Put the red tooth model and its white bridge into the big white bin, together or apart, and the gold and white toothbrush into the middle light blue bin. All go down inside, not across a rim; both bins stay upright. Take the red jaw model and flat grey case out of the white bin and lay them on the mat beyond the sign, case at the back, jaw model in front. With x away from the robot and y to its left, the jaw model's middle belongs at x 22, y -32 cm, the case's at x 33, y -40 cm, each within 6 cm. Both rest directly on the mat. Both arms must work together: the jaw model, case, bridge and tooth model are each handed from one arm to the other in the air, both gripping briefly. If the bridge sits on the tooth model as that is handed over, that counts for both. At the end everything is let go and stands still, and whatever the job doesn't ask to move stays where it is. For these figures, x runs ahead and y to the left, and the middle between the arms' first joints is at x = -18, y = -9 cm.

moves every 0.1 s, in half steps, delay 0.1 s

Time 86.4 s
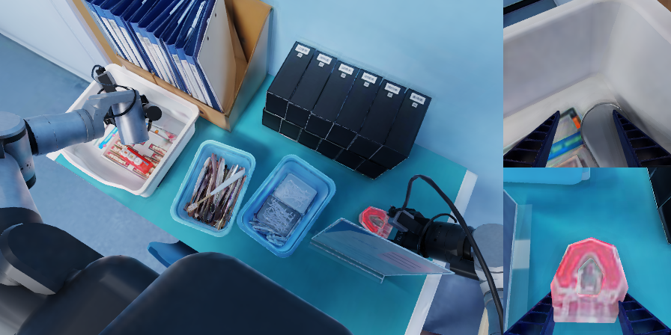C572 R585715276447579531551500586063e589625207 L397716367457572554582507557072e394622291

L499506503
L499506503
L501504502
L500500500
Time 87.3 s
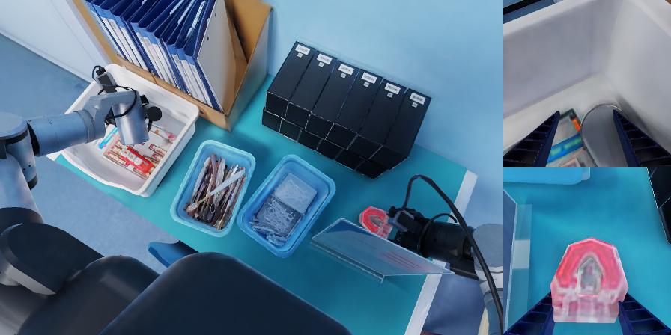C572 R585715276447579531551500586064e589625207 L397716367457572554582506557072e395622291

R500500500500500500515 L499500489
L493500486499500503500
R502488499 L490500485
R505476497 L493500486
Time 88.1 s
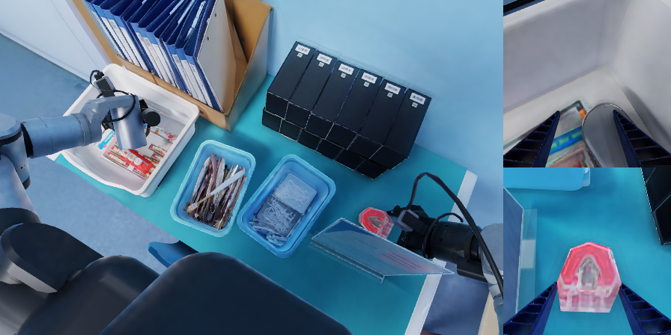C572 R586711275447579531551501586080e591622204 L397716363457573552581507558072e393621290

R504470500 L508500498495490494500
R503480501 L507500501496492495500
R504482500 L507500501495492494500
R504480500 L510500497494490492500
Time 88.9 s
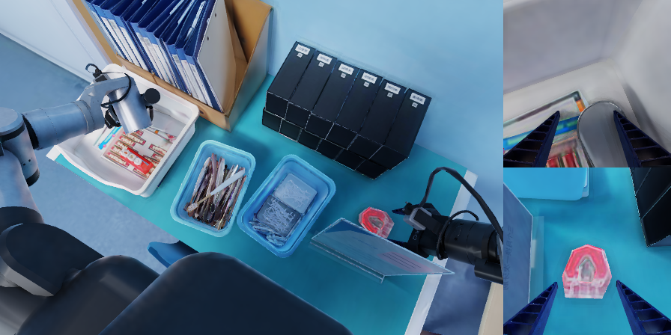C572 R588702275447579531551500586080e593617202 L399717362458581540574505568072e395621293

R504486500 L506500499496494497500
R504488500 L506500499496496495500
R503488501 L505500497496496495500
R503488501 L505500497498494496500
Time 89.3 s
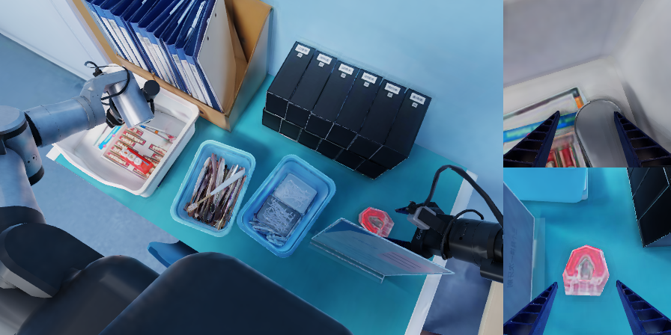C572 R588700275447579531551500586080e594616201 L400717362458584536571505570072e397621293

R503488501 L505500497498496496500
R503488501 L505500497498496496500
R503490501 L504500498498496496500
R503490501 L504500498496494495500
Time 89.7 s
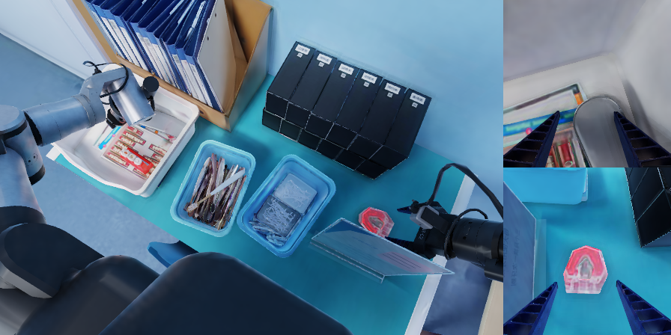C572 R589698275447579531551500586080e594615201 L401717361459585533569505572072e397621294

R504490500 L505500497496496495500
R504488500 L505500497498496496500
R504488500 L505500497498496496500
R503490501 L503500496496494497500
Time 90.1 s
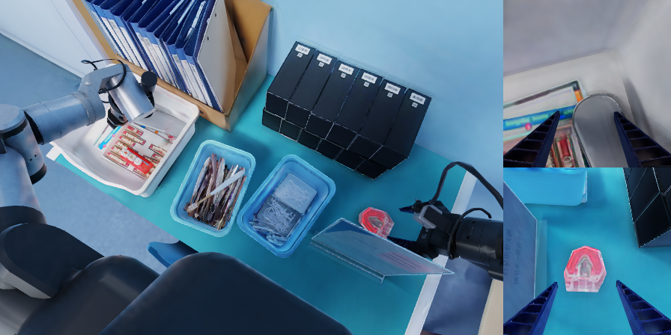C572 R589696275447579531551500586080e595614201 L402717360461587530567504574072e397621294

R503490501 L503500496496494497500
R503490501
R503494501
hold
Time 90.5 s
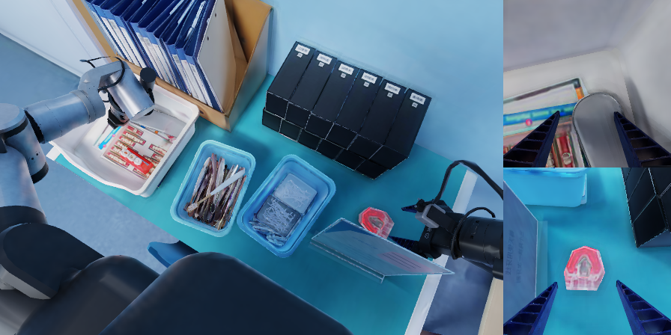C572 R590694275447579531551500586080e595613201 L402717360461588528565504576072e398621294

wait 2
L505500497
L509500496
L512500497
L508500498
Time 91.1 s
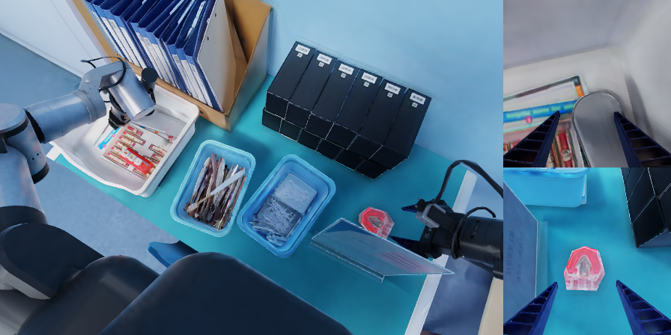C572 R590694275447579531551500586080e595613201 L403717359461588527565505576073e398621294

hold
hold
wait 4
L498500501500500500494
L500500500500500500494
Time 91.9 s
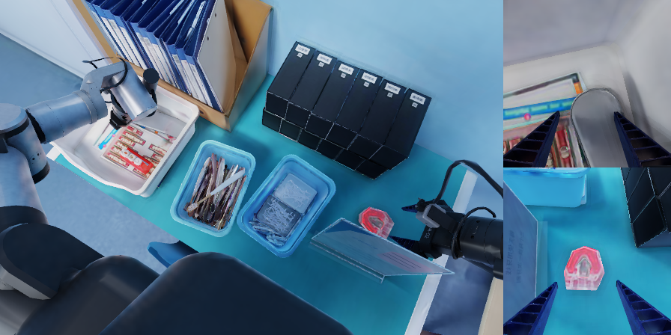C572 R590694275447579531551500586080e595613201 L404717359461588528565505576072e398621294

L500500500500500500488
L498500501500500500488
L500500500500500500488
L500500500500500500488
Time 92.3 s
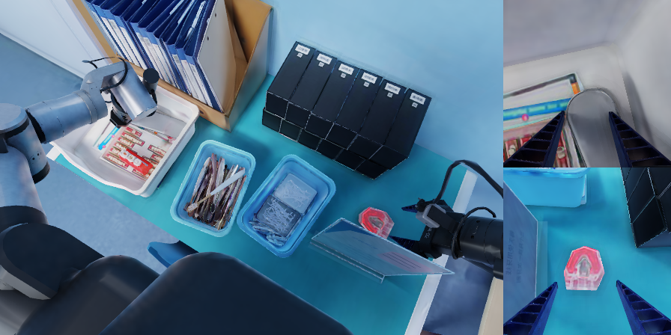C572 R590694275447579531551500586080e595613201 L404717359461588528565504576058e398621294

L499500498499500498488
L499500498499500498488
L499500498500500500494
L500500500500500500494
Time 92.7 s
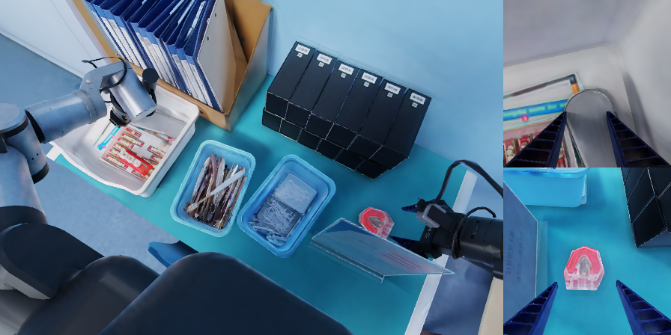C572 R590694275447579531551500586080e595613201 L404717359462588528565504576054e398621294

L500500500500500500494
L499502498500500500504
L499502498
L500500500
R494476505500500500515 L498478496
R489452510500500500515 L496456493
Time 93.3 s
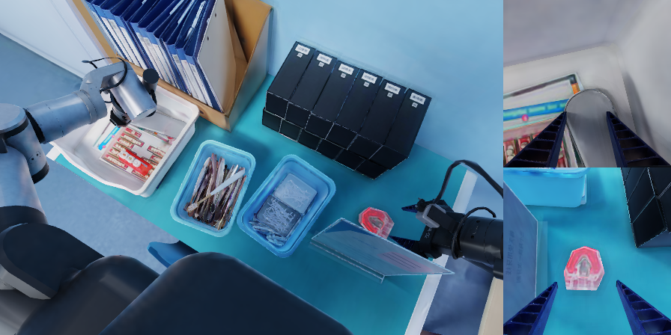C572 R590693275447579531551501586083e595612200 L404716359462588528565504576054e397620294

R477422522503498501508 L496428493
R467408527 L502410490499498498500
R449408536503494501500 L511402490500498496500
R434418539503492501500 L516402492
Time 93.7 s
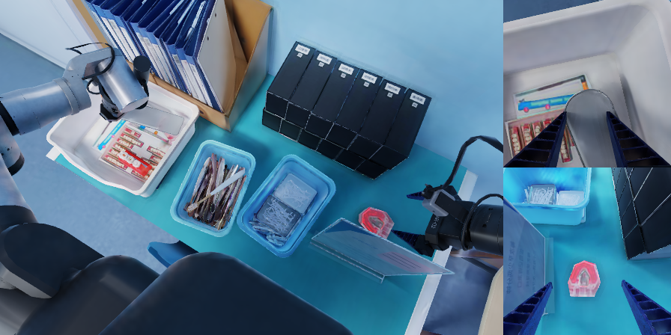C572 R585678280446578531551501586094e597605199 L404701356462589526564505577054e392611294

R448450530 L515432495
R469478518 L513460498501502497500
R477492511500498500500 L509474496
R475492512e498486514 L505472497501500497500e493494495
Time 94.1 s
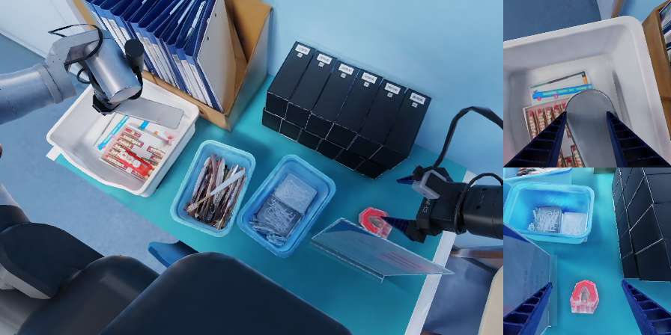C572 R575668285445578530549500587094e597601201 L407689355464589526564504576054e389603293

R475492512498496501500e498484514 L507472496e494496496
R477490511 L507474496
R477492511 L507474496
R480494510 L508476498
